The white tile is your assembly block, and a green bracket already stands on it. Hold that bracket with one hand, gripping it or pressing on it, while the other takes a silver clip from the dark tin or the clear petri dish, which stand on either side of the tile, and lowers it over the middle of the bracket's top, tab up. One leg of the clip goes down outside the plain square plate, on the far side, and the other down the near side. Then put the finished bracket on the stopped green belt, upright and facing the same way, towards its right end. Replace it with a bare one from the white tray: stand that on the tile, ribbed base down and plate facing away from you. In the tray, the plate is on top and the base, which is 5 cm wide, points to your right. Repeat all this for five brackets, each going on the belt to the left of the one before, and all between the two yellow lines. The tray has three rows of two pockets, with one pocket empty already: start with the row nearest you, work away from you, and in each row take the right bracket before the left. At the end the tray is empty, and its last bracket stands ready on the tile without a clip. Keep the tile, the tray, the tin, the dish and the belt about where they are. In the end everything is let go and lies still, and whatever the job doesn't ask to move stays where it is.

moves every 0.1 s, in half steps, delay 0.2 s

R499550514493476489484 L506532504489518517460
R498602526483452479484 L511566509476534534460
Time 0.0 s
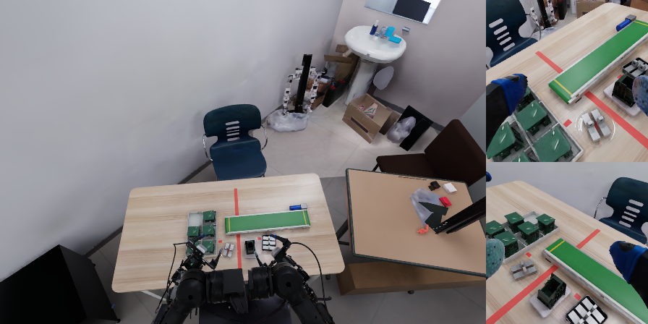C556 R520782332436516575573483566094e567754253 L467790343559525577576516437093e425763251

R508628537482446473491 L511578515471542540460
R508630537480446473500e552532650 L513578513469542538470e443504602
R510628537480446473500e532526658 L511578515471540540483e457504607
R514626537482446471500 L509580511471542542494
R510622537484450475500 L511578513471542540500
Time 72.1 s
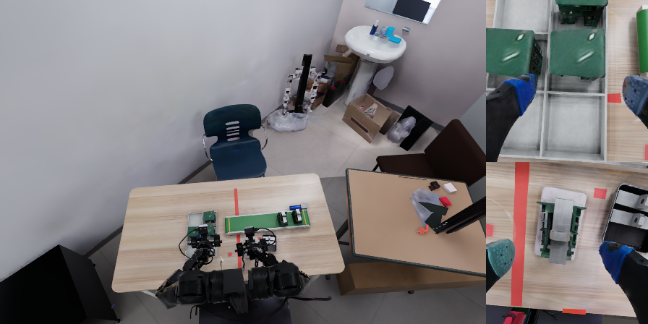C556 R507826342499592539598494519075e553782295 L448833365498572569600500503076e423776282

hold
hold
R496520504494512500495
R493536508488524499495
R498550506490518497500
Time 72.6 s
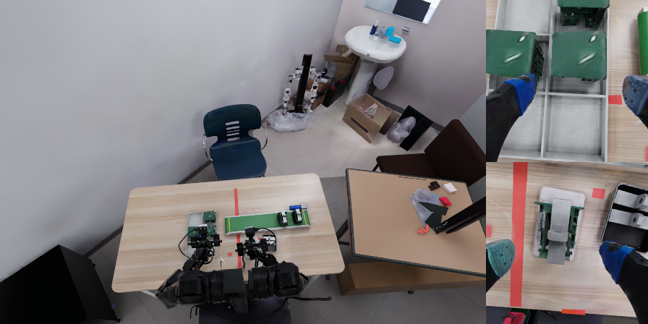C556 R506828342499593537598494517073e551783293 L448833365497572569600500504076e423776282

R504552506498510498500
R506542500e464508468
R502530496e464508466
R498516494498500502460
R502506498498500500460
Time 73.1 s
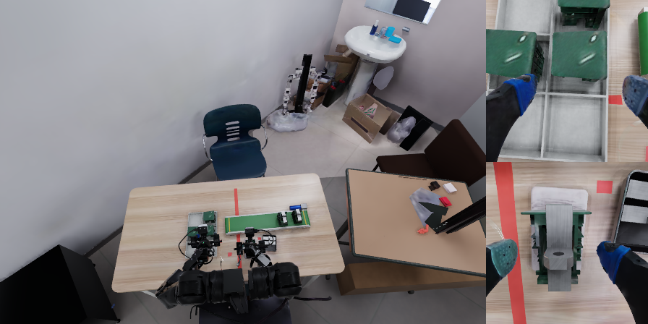C556 R505837343503594533599494508071e543785290 L448833365497572569600500504076e423776282

R504502502500500500460
R502502502500500500460
R502502500500500498460
R504502500500500498460
R502464502
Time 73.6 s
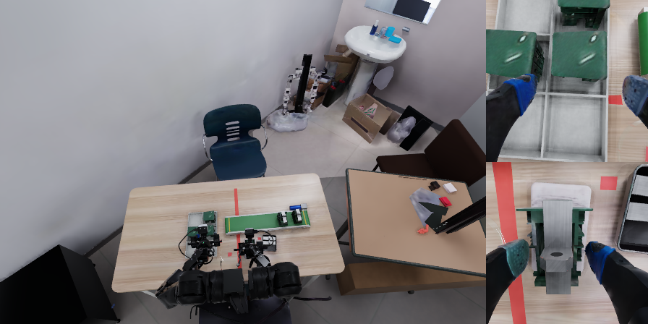C556 R505838343503594533599494508050e541785289 L448833365497572569600500504076e423776282

R502428506
R515420549e497500520
R533436582508498503490e492498536
R553466600504500500490
R559486608502496500490
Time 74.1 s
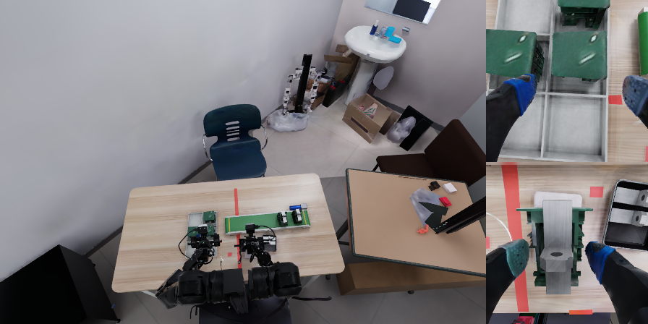C556 R509826350503595532599494509050e542784294 L448833365497572569600500504076e423776282

R571498611
R571498613502498498490
R560508590
R556520568
R538534531
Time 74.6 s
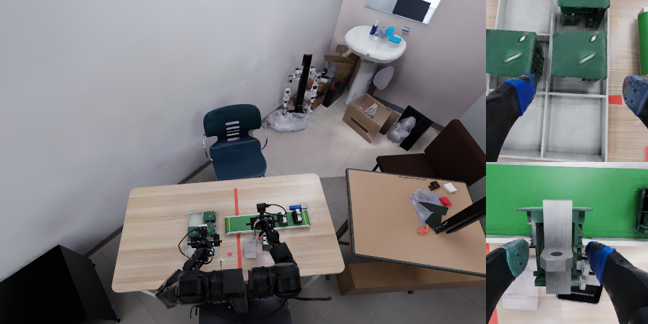C556 R524825376501594534599494513050e543781309 L448833365497572569600500504076e423776282

R530538508
R514520503
R508502505
R501494508
R501494508
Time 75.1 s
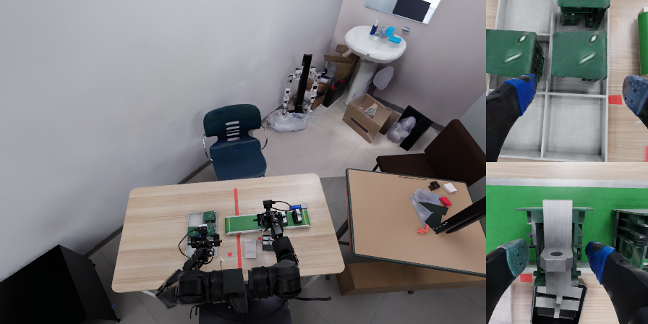C556 R529832379502595531599494512050e544778314 L448833365497572569600500504076e423776282

R501494508
R501494508
R502494504
R502496502
hold
hold
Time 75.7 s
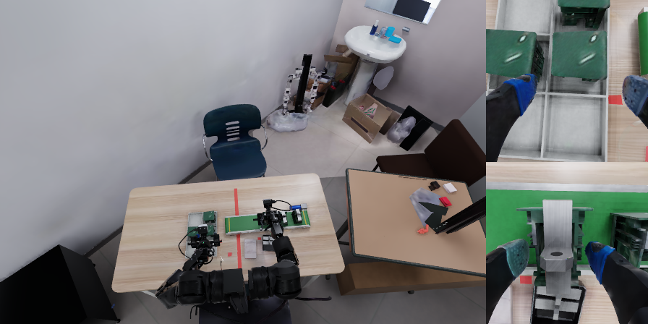C556 R530831380502595533599494512050e544778314 L448833365497572569600500504076e424776282

hold
R500506500 L504518504498502500500
R500512500 L505534510
R498516500 L503542518
R498514500 L500544524500502502500
R496508500500498500514 L499532520
R496502500500498500514 L497522512e522512505
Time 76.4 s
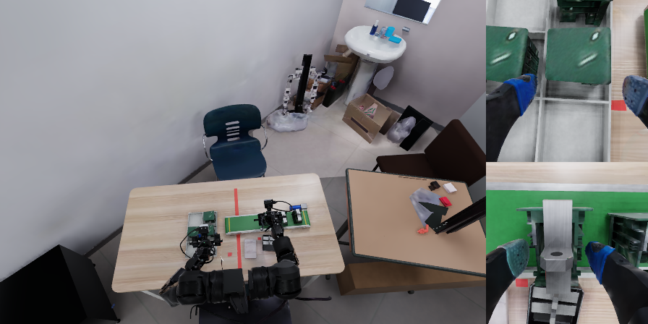C556 R531834380502594533599493512050e544778314 L448840369498572569600499503076e427779284

R496500502500498500512 L500510506500502502460e514508499
R496502500 L498504502500500500460
R496502500 L498502498498500500460
R496502498 L498502498498500500460
R496502498 L496502498500500502460
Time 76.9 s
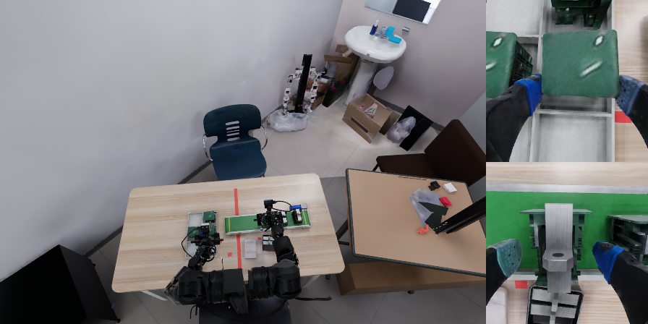C556 R531834380502594533599494512063e544778314 L449842371498572569600500502061e430781286

L496502498500500502460
R499474488 L498502498
R502448476
R504432476 L501462490
R506432474 L503420484
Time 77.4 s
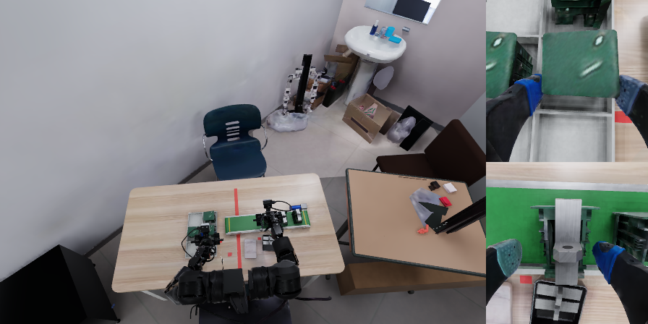C556 R529829378501595533599494514063e545779312 L449842371498572570600500502061e428779285

R494438470510486503500 L519398485514522505490
R486446463516470505500 L537398488525544510490e460468461
R481464459516458505518 L548428475529558518490e465466460
R476472464520454505518 L554446472533566518490
R474478466522452505510 L552458473535570520490
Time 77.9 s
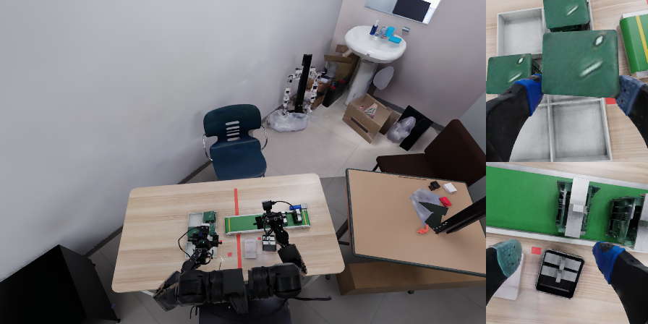C556 R527816370492592539595495531071e553779304 L453824365509565576597511479061e420773279

R474480466522450505500e549484461 L552464471533572522490
R474480466522452503500e548480467 L546470475533570522490
R474482464522452503500 L540474477535570522490
R471482460520450505500 L535478482535570522490
R474484462520450505500 L529484484535568522490
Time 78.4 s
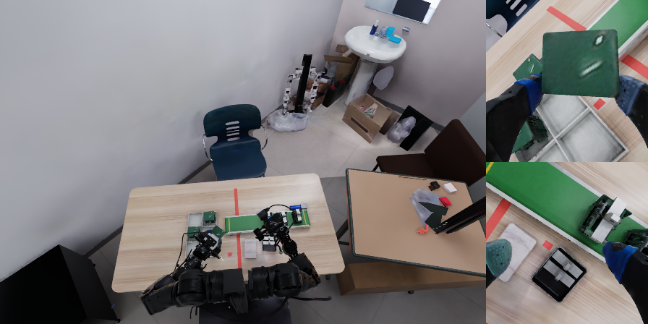C556 R522811363467581548573489568080e563776295 L468814357548546575562542434061e412764278

R472482462522450505500 L527484486537568522490
R472484462520450503500 L523486485535568522490
R472484462520450503500 L521488487535568522490
R474484462522450503500e539460511 L521488489537568522490
R475486460520450503500e539458519 L523488489537568522490
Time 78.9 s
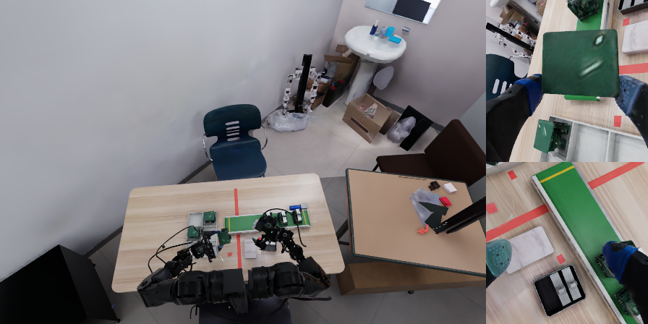C556 R515806355442569542537476590080e571771292 L475811350578541547504572431061e410761285

R476484464520450503500 L525486490535568520490
R474480468522452505500 L523486489535568520490
R476486464522452503500 L523488489537570520490e519508549
R474486466520452503500 L525486490537570520490e521508551
R476486468520452503500e511472541 L525484492537568520490
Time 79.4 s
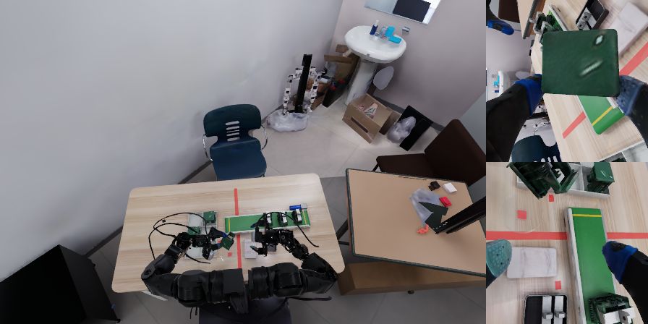C556 R508802347423559523496459591080e576764296 L479812343586551507453583471061e413761296

R469500482514468503500 L524482494539568519490
R462516491508482501500 L523488485537572520490
R452528497504492500500 L517490491519542511490
R450532503e472520530 L508492499506514502490
R456532505500502500495e476512532 L502498496
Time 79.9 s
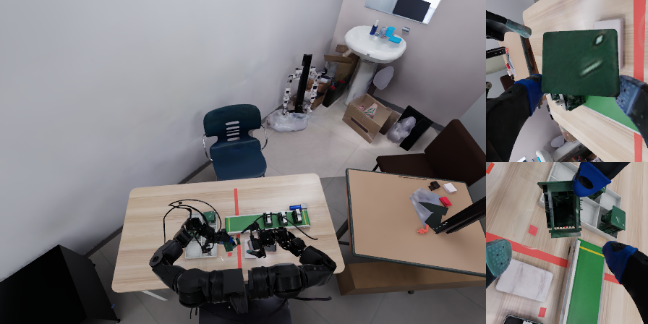C556 R498804343417556508474449582080e575764303 L482810341572567481438574525061e417761307

R463530508502502498495 L502500496
R476520506502502500489 L502498496e495486508
R486512503500500500491 L502498496e495486508
R494506506500502498460e501488520
R496504504502502500460e505482522
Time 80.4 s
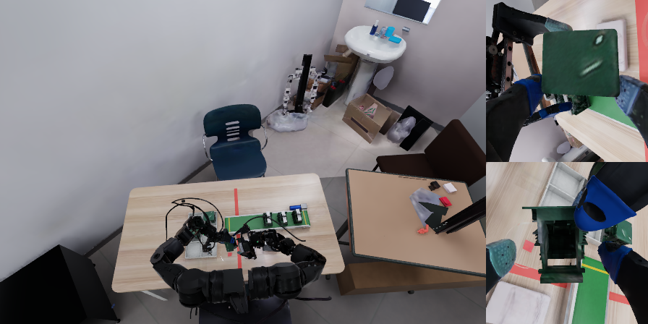C556 R490810344417556508474450582069e569767308 L483810340571567479438574526061e417760309

R502502504502500498460
R504504502500500498460
R504504502500500498460
R504504500500500498460
R504504500
